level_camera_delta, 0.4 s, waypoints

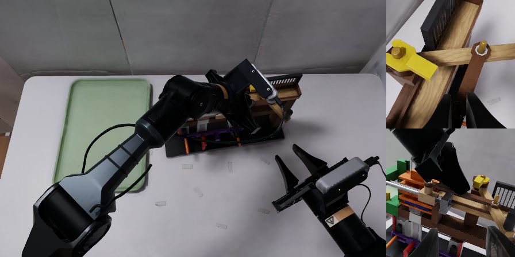R 189 579 202, -46 14 87, 86 -16 48, 35. L 124 607 342, 60 71 37, 53 -1 -85, 11. Camera 864, 0 91 41, 100 0 0

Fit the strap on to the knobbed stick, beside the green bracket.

R501494520490503495501 L499498499500500500522
